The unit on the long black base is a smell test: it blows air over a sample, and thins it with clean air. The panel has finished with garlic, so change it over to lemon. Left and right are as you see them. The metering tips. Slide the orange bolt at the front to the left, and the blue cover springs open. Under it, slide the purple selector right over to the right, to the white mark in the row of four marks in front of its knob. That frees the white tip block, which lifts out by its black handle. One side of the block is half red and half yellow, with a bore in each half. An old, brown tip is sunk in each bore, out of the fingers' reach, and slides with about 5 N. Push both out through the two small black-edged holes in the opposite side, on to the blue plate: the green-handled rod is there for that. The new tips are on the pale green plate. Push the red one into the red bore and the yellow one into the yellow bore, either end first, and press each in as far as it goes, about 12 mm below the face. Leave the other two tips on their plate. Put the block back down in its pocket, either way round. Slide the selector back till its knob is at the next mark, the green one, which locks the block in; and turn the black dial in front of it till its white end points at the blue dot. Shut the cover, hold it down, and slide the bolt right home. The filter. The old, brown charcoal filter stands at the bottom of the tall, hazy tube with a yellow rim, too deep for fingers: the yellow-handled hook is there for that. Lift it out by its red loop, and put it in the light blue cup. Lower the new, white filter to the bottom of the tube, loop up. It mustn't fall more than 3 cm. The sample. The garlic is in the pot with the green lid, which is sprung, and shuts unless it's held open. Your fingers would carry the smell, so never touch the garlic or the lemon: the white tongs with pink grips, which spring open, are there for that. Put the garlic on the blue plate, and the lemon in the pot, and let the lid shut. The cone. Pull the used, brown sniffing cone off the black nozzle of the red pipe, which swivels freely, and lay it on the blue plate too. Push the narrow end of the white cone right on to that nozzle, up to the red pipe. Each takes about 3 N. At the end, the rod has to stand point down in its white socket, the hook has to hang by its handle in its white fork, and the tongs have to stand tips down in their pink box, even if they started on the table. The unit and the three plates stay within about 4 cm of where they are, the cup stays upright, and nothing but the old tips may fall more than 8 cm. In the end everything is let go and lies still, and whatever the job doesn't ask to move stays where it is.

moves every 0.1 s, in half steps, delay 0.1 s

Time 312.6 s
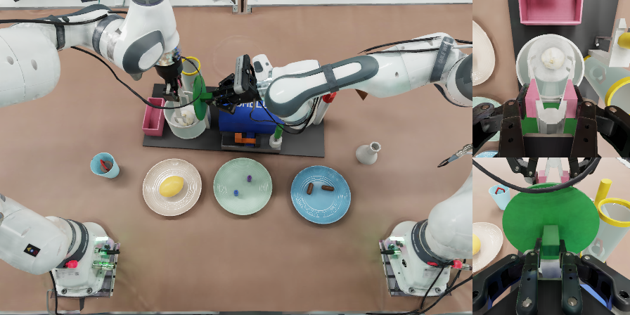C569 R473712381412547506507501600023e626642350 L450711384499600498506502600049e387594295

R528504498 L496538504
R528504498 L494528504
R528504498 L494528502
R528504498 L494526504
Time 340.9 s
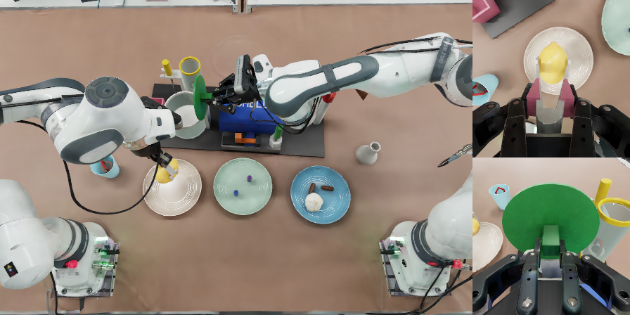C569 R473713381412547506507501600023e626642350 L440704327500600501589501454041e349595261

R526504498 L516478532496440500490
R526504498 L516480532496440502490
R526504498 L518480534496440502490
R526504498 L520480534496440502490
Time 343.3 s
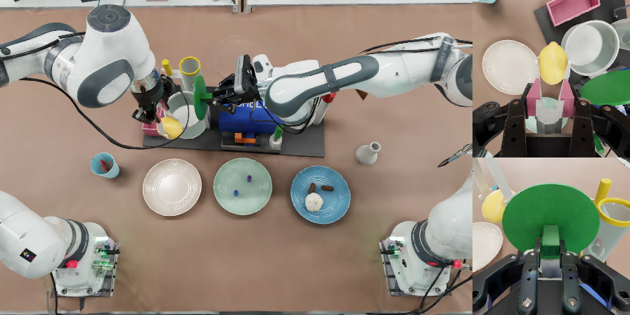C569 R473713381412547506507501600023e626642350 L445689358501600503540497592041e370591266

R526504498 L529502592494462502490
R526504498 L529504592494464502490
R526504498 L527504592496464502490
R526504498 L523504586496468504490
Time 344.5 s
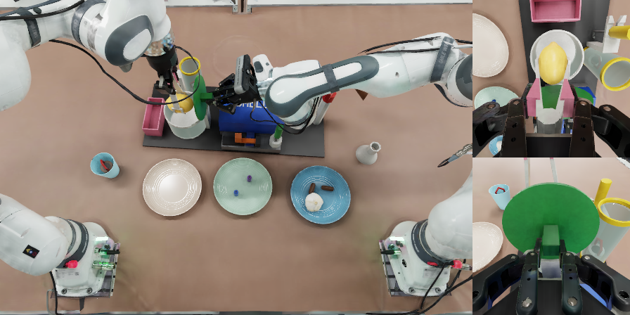C569 R473713381412547506507501600023e626642350 L451691379501600500509500600041e381591285

R526504498 L500520526500494504490
R526504498 L502522526500494504490
R526504498 L502518526502494504490
R526504498 L502514526502494502490
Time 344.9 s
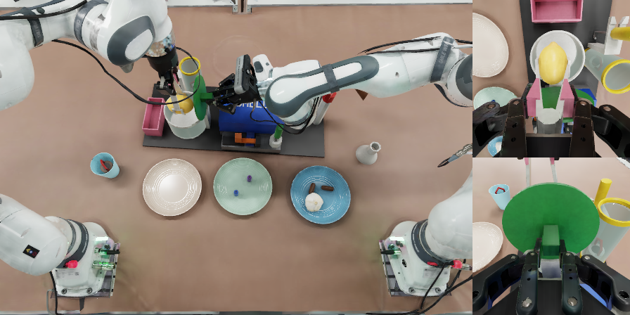C569 R473713381412547506507501600023e626642350 L451693379501600499508501600041e382592285

R526504498 L504510526502494502490
R526504498 L502508526
R526504498 L502508526
R526504498 L504508526
R526504498 L504508524
R526504498 L504508524
R526504498 L504508524
R526504498 L504508524
R526504498 L504508524
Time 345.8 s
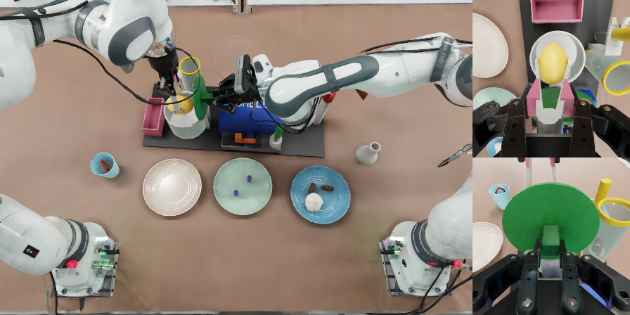C569 R473713381412547506507501600023e626642350 L451693379501600499508501600041e382592286

R526504498 L504506524
R526504498 L504504518
R526504498 L502502512
R526504498 L502500506
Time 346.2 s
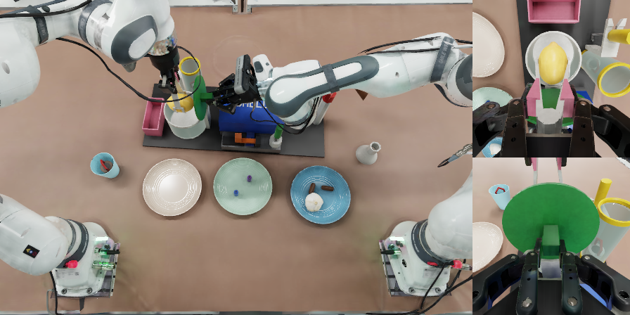C569 R474713381412547506507501600023e626642350 L451694382500600499506501600041e383592288

R526504498 L500498504
R526504498 L498496502
R526504498 L498496502
R526504498 L500516502
R526504498 L500534502
R526504498 L500554502
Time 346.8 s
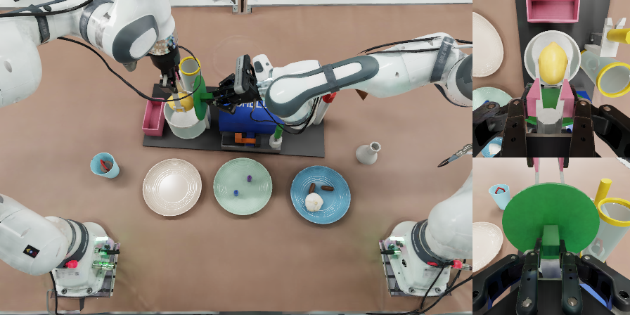C569 R474713381412547506507501600023e626642350 L452695382500600499506501600041e384593289

R526504498 L498568498
R526504498 L496574494
R526504498 L494574490
R526504498 L494568490
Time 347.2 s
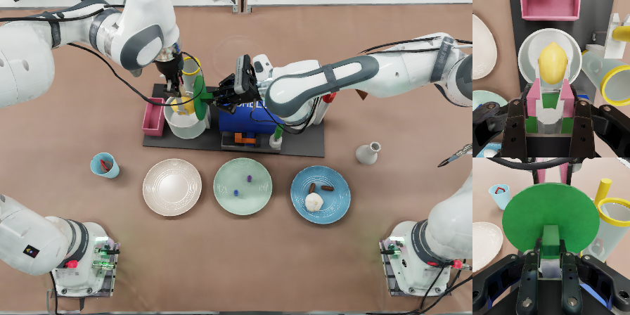C569 R474713381412547506507501600023e626642350 L452707383500600499506501600041e386594293

R526504498 L494562490
R526504498 L494552490
R526504498 L494546490
R526504498 L494540490
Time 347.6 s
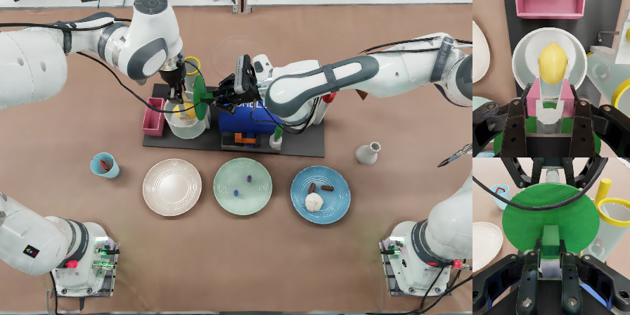C569 R474713381412547506507501600023e626642350 L452714383500600499506501600041e388595296

R526504498 L492538488
R526504498 L492538488
R526504498 L492536488
R526504498 L492526490
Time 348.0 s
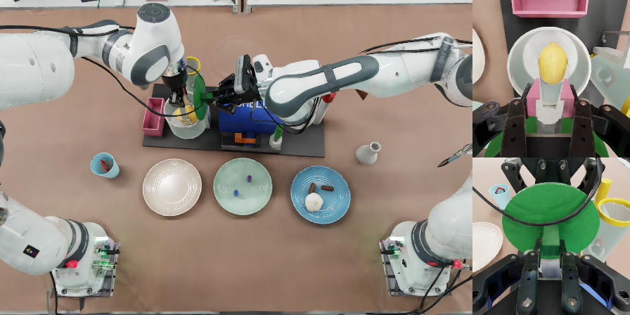C569 R474713381412547506507501600023e626642350 L452719383500600499506501600041e389596299

R526504498 L492516490
R526504498 L492506490
R526504498 L492502490
R526504498 L492502490502500500514
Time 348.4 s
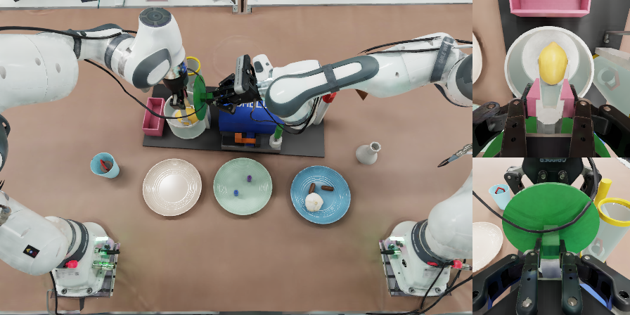C569 R474713381412547506507501600023e626642350 L453721383500600499506501600041e390596300

R526504498 L492502490502500500508
R526504498 L492502490502500500508
R526504498 L492502490
R526504498 L492502488
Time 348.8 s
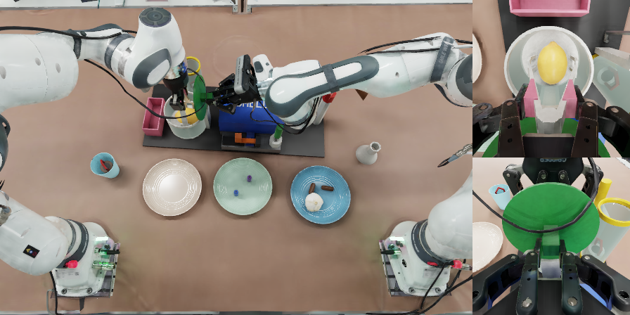C569 R474713381412547506507501600023e626642350 L453721383500600499506501600049e390596300

R526504498 L492500488
R526504498 L492498490
R526504498 L494494492
R526504498 L496492494
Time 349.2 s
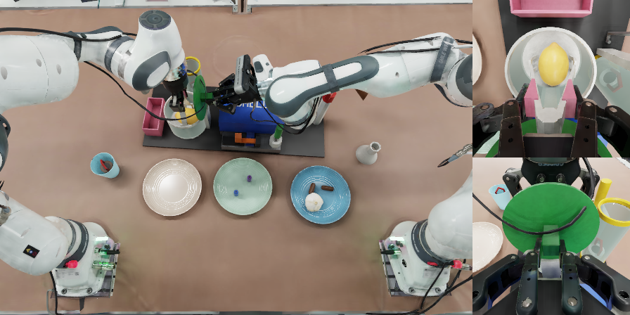C569 R474713381412547506507501600023e626642350 L452722383500600499506501600049e389596299

R526504498 L496490494
R526504498 L496492494
R526504498 L496492494
R526504498 L494492494
R526504498 L496492494
R526504498 L496462494
R526504498 L496432494
R526504498 L494418494
R526504498 L494400492
R526504498 L496390492
